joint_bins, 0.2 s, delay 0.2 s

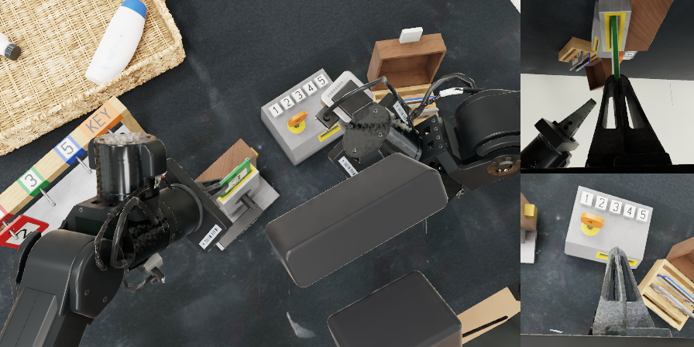R joints 64 84 -70 22 -55 14, 326 -118 185, 70 7 -71, 25 -95 16, 0. L joints -42 91 -99 49 -4 -141, 325 65 193, 15 -60 -79, 97 24 -1, 4. Camera 199 76 817, 18 -10 -98, -49 -87 0

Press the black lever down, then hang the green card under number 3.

141 138 144 97 115 112 0 130 127 137 120 126 129 0
